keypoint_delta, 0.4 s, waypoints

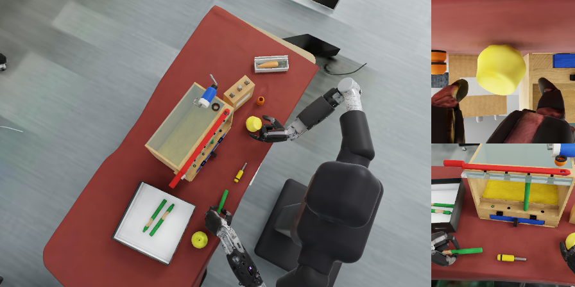R 180 1355 402, -76 32 57, -60 -1 -80, 82, tips 20 -13 139, 25 92 144, 4 36 87, -12 31 84, -31 30 83. L 16 1377 55, 15 76 63, -93 -11 36, 13, tips 14 25 139, 12 62 144, 15 37 84, 30 31 80, 47 27 75. Camera 1409, 0 97 23, 100 0 0

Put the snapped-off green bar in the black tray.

R516452504502565468492486482t500500500i500500500 L457445482511501497487498506
